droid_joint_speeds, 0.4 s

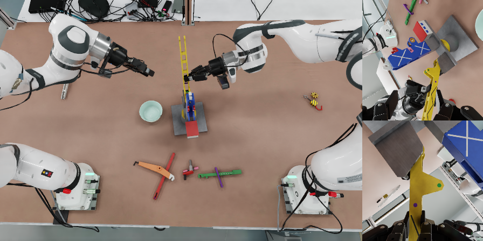R joints -7 35 46 -115 80 130 78, 424 14 225, -27 94 -22, -80 -9 59, 19. L joints -19 -14 -6 -139 -65 119 -134, 373 162 335, -15 -78 -61, 49 47 -73, 62. Camera -124 9 1060, 38 3 -93, 2 -100 -3

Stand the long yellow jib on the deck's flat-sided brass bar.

[0.04, 0.13, -0.07, 0.12, -0.09, -0.08, 0.28, 1.00, 0.00, 0.00, 0.00, 0.00, 0.00, 0.00, 0.00, 0.30]
